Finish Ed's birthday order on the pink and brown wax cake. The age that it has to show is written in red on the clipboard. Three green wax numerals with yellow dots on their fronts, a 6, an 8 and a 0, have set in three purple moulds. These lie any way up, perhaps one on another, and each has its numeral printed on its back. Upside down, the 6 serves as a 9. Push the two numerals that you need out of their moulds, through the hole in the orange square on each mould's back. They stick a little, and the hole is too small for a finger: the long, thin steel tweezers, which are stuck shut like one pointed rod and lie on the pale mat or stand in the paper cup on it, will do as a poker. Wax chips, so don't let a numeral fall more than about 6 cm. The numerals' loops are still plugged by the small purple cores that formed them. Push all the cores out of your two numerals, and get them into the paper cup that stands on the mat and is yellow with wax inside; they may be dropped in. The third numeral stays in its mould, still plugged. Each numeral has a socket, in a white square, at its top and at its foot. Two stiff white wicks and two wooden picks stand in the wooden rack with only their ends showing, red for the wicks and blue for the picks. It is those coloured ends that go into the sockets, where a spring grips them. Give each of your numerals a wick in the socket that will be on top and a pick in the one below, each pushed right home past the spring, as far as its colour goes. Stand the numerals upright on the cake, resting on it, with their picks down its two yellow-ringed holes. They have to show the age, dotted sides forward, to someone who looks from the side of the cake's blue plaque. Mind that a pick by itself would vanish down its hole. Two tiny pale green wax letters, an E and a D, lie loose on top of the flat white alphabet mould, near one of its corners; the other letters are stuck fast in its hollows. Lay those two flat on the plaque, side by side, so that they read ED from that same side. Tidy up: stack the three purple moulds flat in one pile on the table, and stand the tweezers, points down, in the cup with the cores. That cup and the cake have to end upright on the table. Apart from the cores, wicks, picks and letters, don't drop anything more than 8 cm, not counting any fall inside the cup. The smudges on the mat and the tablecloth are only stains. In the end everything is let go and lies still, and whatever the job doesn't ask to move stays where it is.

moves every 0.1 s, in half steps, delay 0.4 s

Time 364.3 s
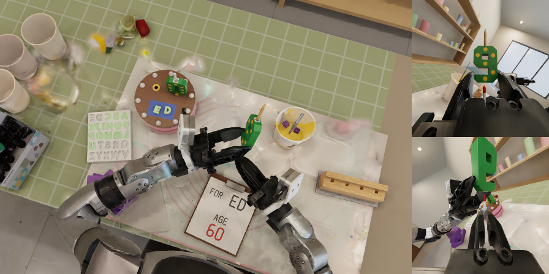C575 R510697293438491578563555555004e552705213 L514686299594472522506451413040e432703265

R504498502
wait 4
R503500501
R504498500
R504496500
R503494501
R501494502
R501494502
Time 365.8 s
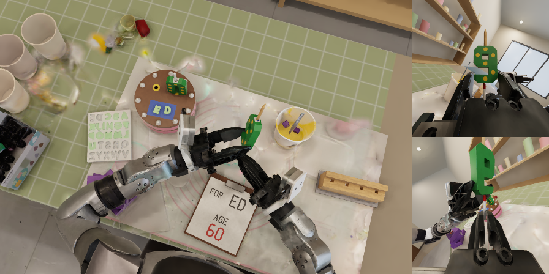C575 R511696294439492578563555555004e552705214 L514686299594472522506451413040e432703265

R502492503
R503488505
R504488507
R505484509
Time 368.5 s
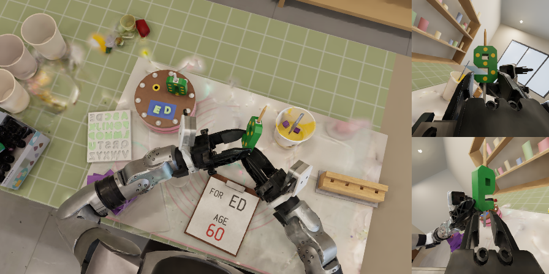C575 R513692295439491579563555555017e554703215 L514687299594473521506451413040e432702266

R498502497 L473420521581488516490
R498504497 L469424523584490518490
R498504497 L468432521585492520490
R498504497 L469446523585494523490
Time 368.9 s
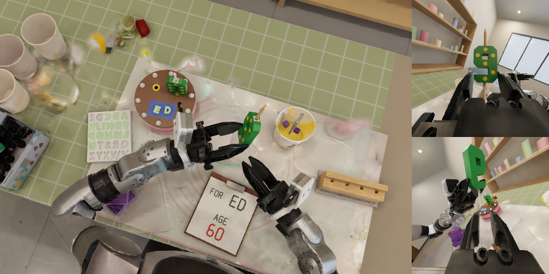C575 R515695291439491579563555555017e553703210 L512679300595474516510476403040e430697269

R498504497 L470458524584494525490
R498504497 L468470525582496529490
R499504498 L468478528582496533490
L466488529581496536490e506478515
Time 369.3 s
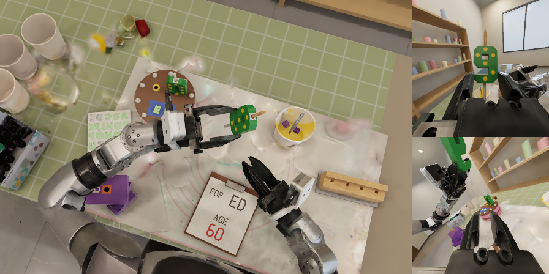C575 R515695291439491579563555555017e553703210 L508668302598481506512527405040e427689273

L467494531579498537490e509482516
L464502534577496541490
L461508536576496544490
L459518540574496547490
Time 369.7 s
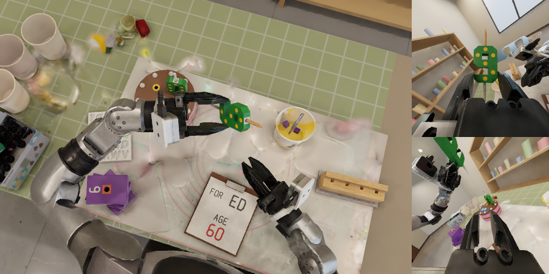C575 R514695291439491579563555555017e553703210 L503665305600499500500570429040e427683276

L458522543572496548490
L455530547570494552490
L452538549566494554490
L448542551564492558490
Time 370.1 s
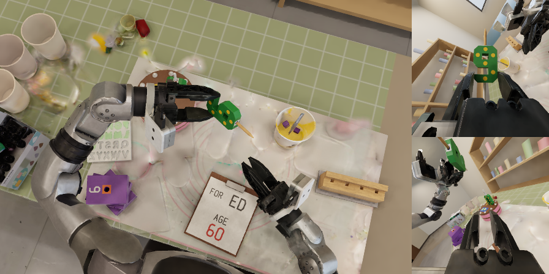C575 R515696291439491579563555555017e553703210 L498668309597525504478592466040e428679278

L445544553562490559490
L442544555561488562490e501498502
L440542556561486562490e500506500
L436536558559484563490
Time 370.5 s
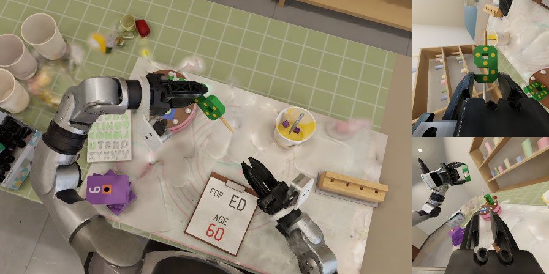C575 R514696291439491579563555555017e553703210 L491675316584550520448585503040e429676279

L430534559558480564490
L434528557553480559490
L434524554552480558490
L445516548544482548490
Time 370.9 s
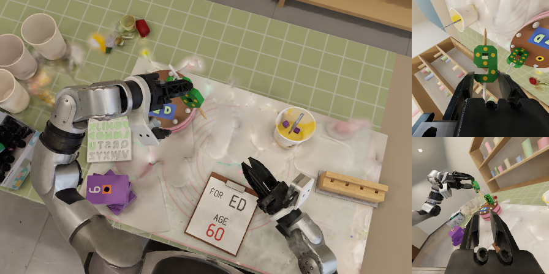C575 R514696291439491579563555555017e553703210 L481685325559567546420554524040e429676279

L452508541536484539490
L468500528526488524490
L476498519518492515490
L488494511510496506490
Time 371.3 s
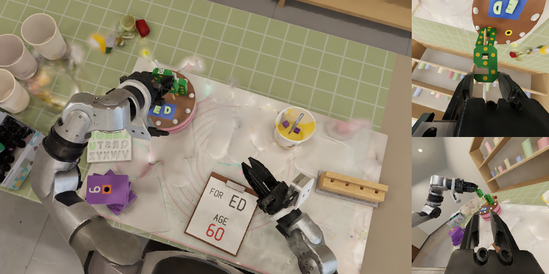C575 R514696291439491579563555555017e553703210 L471692333529566569405515526040e428678278

L492490509505496501490
L495490507
L494490506
L494494506
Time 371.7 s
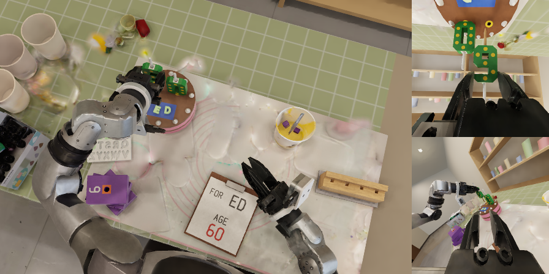C575 R514696291439491579563555555017e553703210 L467693336518561577403500523040e428680278

L496492505
L496492505
L496492505
L496494505
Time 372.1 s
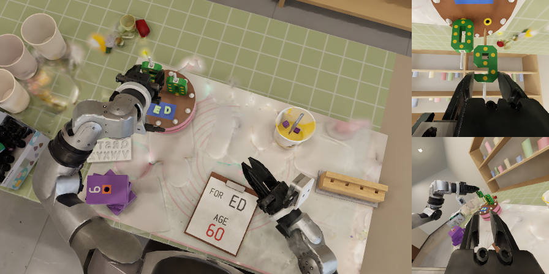C575 R514696291439491579563555555017e553703210 L467693336518561577403500523040e428680278

L496492505
L496494505
L497494502
L497494502
L497494502
L497494502
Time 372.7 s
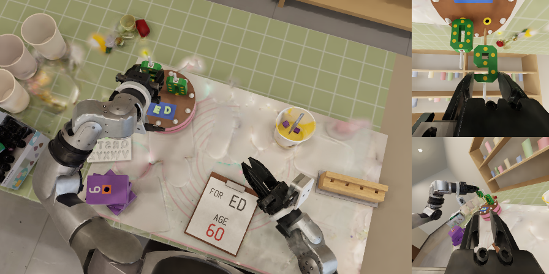C575 R514696291439491579563555555017e553703210 L467692337518560578402500522040e428681278

L497494502
L498494504
L498494504
L497494502
L497496502
L497496502
L497496502
L497496502
L497494502
L497494502
L497496502
L497496502
L495504503
L495510503
L496512505
L498504504
L498504504503498498490
L498504504
L498506504
L498506504
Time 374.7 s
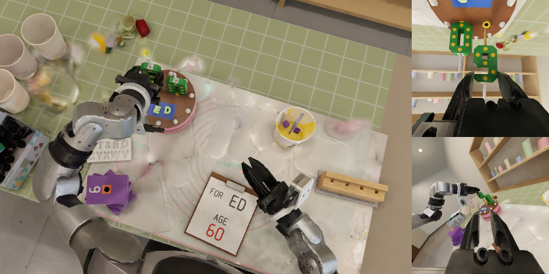C575 R514696291439491579563555555017e553703210 L466695337518561577402500522040e428682277

L498504504
L498500504
L498496504
L499496503
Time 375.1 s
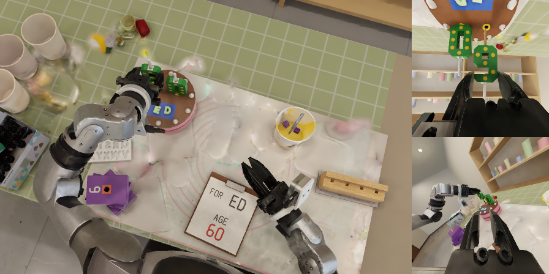C575 R514696291439491579563555555017e553703210 L466697337518561578402501522040e428683276

L498496501
L498496501
L498496501
L497496502
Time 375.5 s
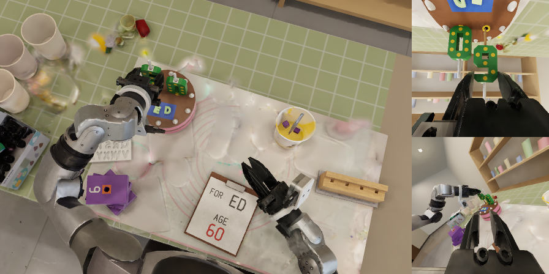C575 R514696291439491579563555555017e553703210 L466697337518560578402501522040e428683276

L497496502
L497498502
hold
L497498502
L497498502
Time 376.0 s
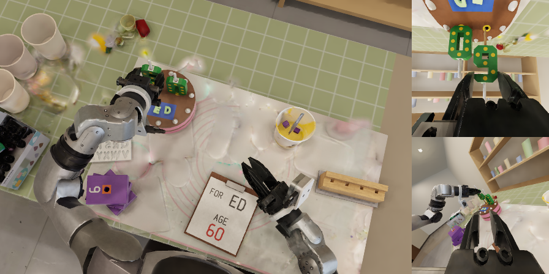C575 R514696291439491579563555555017e553703210 L466697337518560578402501522040e428683276

L498498504
hold
hold
hold
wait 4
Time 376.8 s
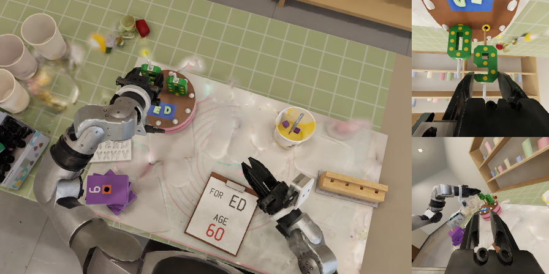C575 R514696291439491579563555555017e553703210 L466697337517560578402501521040e428683276

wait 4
L500502500503500501490
L500504500
L499508498
L499510498
L500512500
L502510499
L502510499
L500512500
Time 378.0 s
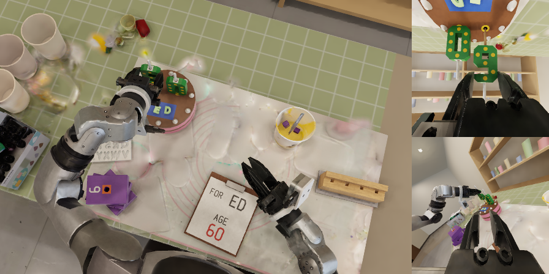C575 R514696291439491579563555555017e553703210 L466699337517559579402500521040e427684276

L500512500
L500512500
L502512499
L502514499
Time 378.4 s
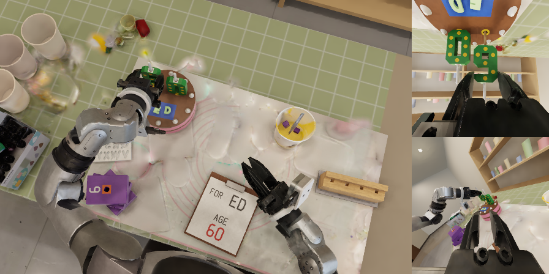C575 R514696291439491579563555555017e553703210 L466700337517559579402500521040e427685275

L501514497
L499512498
L500512500
L502514499
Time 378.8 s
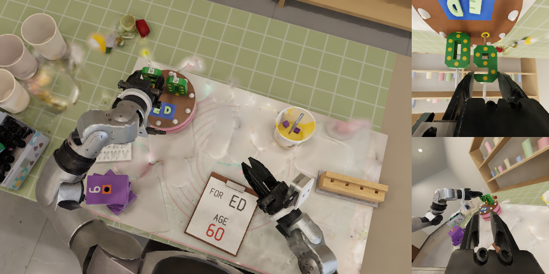C575 R514696291439491579563555555017e553703210 L466702338517559579402500521040e427687275

L502516499
L501514497
L501512497
L501514497
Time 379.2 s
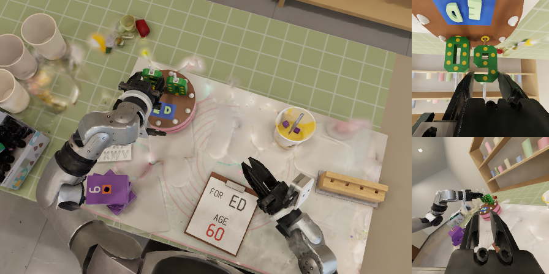C575 R514696291439491579563555555017e553703210 L466704338517559579402500521040e427688274

L502514499
L502512499
L502508499
L501506497
